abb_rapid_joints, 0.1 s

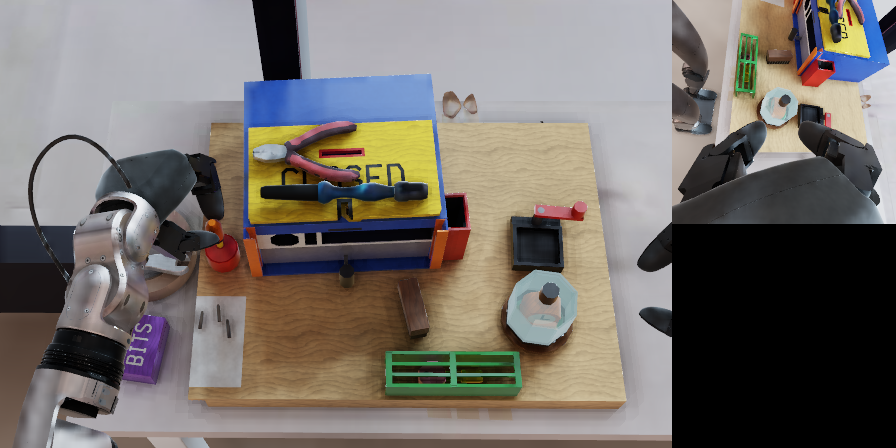R joints -26 -95 50 -1 41 -10 -12, 303 -246 188, 22 64 -74, 95 3 31, 30, tips -12 57 127, -13 96 125, -47 34 57. L joints -41 36 -21 27 29 13 -27, 389 155 103, -7 -60 -80, 99 -14 2, 15, tips 23 67 118, 27 87 123, 51 33 44. Camera 3 2 892, 45 3 -89, 4 -100 -1
T_ROB_R: MoveAbsJ [-26.4,-95.5,50.5,-1.2,40.7,-10.4,-12.0], vmax, fine, tool0;
T_ROB_R: g_MoveTo 30.3;
T_ROB_R: Set_thumb [-11.8,57.1,127.1];
T_ROB_R: Set_index [-12.5,95.6,124.6];
T_ROB_R: Set_middle [-47.3,34.2,56.8];
T_ROB_L: MoveAbsJ [-41.4,35.7,-20.8,27.2,29.2,13.2,-27.0], vmax, fine, tool0;
T_ROB_L: g_MoveTo 14.7;
T_ROB_L: Set_thumb [22.9,66.6,118.2];
T_ROB_L: Set_index [26.6,87.4,123.2];
T_ROB_L: Set_middle [51.0,33.2,44.3];

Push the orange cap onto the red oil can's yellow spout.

T_ROB_R: g_MoveTo 36.2;
T_ROB_R: Set_index [-12.5,95.3,124.6];
T_ROB_L: MoveAbsJ [-40.9,34.8,-20.8,29.5,28.9,11.6,-25.5], vmax, fine, tool0;
T_ROB_L: g_MoveTo 0.0;
T_ROB_L: Set_index [26.6,87.5,123.2];
